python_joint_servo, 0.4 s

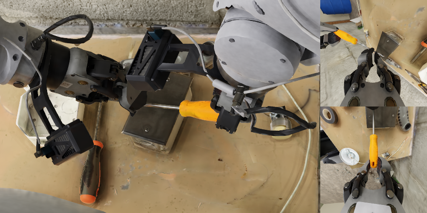R joints 36 -78 -67 -104 16 -8 18, 372 -105 157, 5 22 -97, 96 -26 -1, 19. L joints 40 -60 -22 -72 157 -7 47, 413 23 108, 1 -77 -64, -1 64 -77, 0. Camera -4 -180 979, 41 18 -89, 11 -98 -14
right.servo_j([0.629, -1.367, -1.161, -1.810, 0.275, -0.132, 0.321])
right.gripper.move(0.019)
left.servo_j([0.698, -1.039, -0.385, -1.253, 2.746, -0.118, 0.822])
left.gripper.move(0.000)

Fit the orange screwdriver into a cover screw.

right.servo_j([0.719, -1.474, -1.037, -1.742, 0.453, -0.184, 0.537])
right.gripper.move(0.000)
left.servo_j([0.698, -1.039, -0.385, -1.252, 2.746, -0.120, 0.822])
